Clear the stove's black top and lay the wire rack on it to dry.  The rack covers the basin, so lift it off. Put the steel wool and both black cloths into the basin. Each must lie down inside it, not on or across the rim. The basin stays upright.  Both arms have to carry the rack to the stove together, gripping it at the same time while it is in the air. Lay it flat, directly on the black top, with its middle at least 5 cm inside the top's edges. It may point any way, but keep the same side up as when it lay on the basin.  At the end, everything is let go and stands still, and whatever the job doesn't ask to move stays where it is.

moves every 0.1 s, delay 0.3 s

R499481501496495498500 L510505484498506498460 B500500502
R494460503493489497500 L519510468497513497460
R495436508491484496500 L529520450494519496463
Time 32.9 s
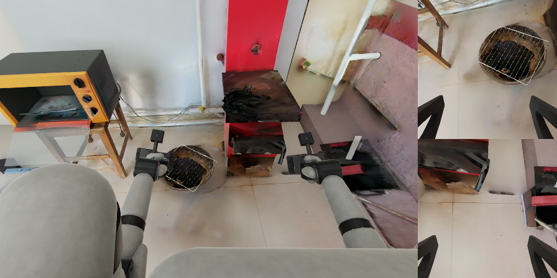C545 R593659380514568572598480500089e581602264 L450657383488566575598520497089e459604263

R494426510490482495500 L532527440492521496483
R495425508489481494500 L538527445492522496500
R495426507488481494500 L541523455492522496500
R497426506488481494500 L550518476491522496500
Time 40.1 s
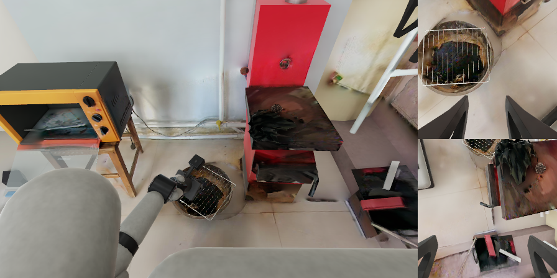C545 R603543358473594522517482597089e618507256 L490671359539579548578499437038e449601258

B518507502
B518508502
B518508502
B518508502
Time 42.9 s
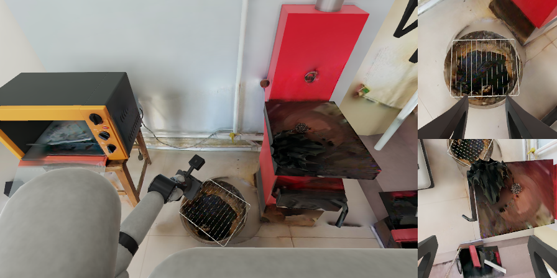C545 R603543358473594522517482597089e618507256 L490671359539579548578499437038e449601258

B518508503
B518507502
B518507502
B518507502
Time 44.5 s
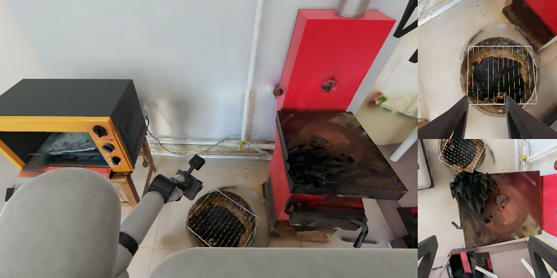C545 R603543358473594522517482597089e618507256 L490671359539579548578499437038e449601258

B519507502
B519508502
B519508502
B518508502
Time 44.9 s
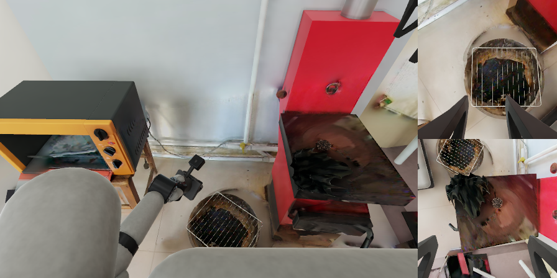C545 R603543358473594522517482597089e618507256 L490671359539579548578499437038e449601258

B518508502
B518508503
B514506502
B509504501
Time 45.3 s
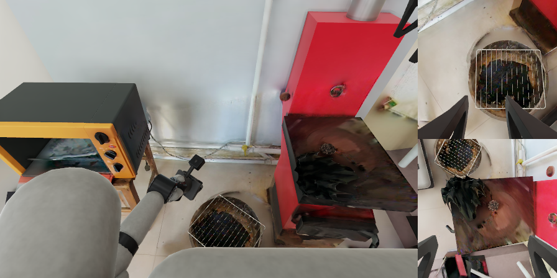C545 R603543358473594522517482597089e618507256 L490671359539579548578499437038e449601258

B505502501
hold
hold
hold
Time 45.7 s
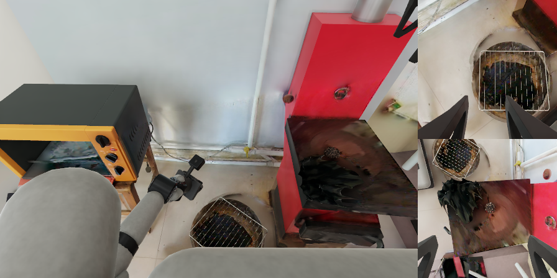C545 R603543358473594522517482597089e618507256 L490671359539579548578499437038e449601258

hold
R500507500e500507500 L500508500e500507500
R500514500e500514500 L500515500e500514500
R500519500e500520500 L500520500e500520500
R500521500e500522500 L500521500e500522500
R500522500e500522500 L500522500e500522500
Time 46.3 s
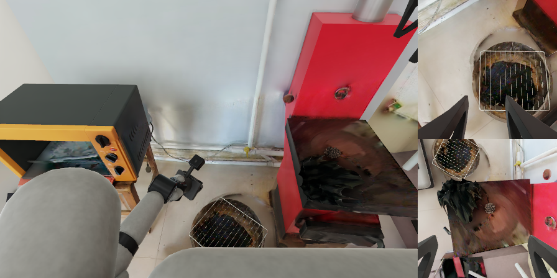C545 R603543358473594522517482597089e618507256 L490671359539579548578499437038e449601258

R500522500e500522500 L500522500e500522500
R500522500e500522500 L500522500e500522500
R500522500e500522500 L500522500e500522500
R500522500e500522500 L500522500e500522500
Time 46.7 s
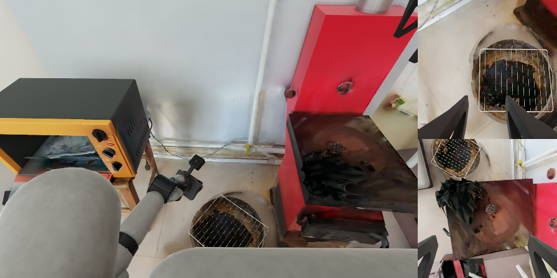C545 R603543358473594522517482597089e618507256 L490671359539579548578499437038e449601258

R500522500e500522500 L500522500e500522500
R500522500e500522500 L500522500e500522500
R500522500e500522500 L500522500e500522500
R500522500e500522500 L500522500e500522500
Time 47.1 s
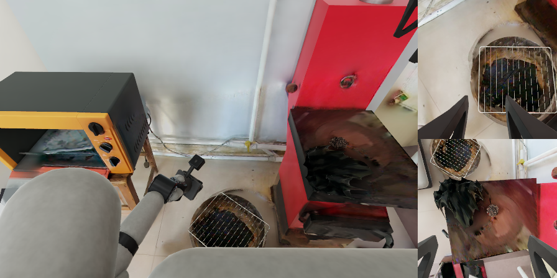C545 R603543358473594522517482597089e618507256 L490671359539579548578499437038e449601258

R500522500e500522500 L500522500e500522500
R500522500e500522500 L500522500e500522500
R500522500e500522500 L500522500e500522500
R500522500e500522500 L500522500e500522500
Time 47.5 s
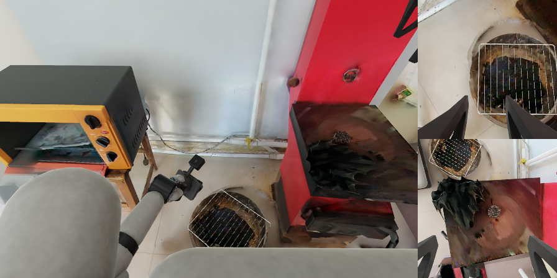C545 R603543358473594522517482597089e618507256 L490671359539579548578499437038e449601258

R500522500e500522500 L500522500e500522500
R500522500e500522500 L500522500e500522500
R500522500e500522500 L500522500e500522500
R500522500e500522500 L500522500e500522500
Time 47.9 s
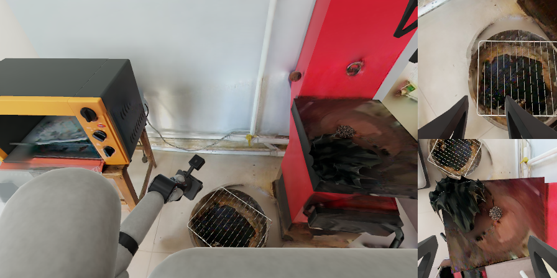C545 R603543358473594522517482597089e618507256 L490671359539579548578499437038e449601258

R500522500e500522500 L500522500e500522500
R500522500e500522500 L500522500e500522500
R500522500e500522500 L500522500e500522500
R500522500e500522500 L500522500e500522500
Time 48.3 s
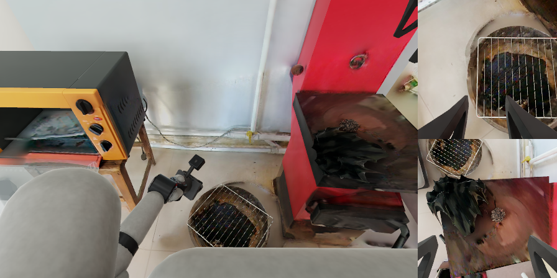C545 R603543358473594522517482597089e618507256 L490671359539579548578499437038e449601258

R500522500e500522500 L500522500e500522500
R500522500e500522500 L500522500e500522500
R500522500e500522500 L500522500e500522500
R500522500e500522500 L500522500e500522500
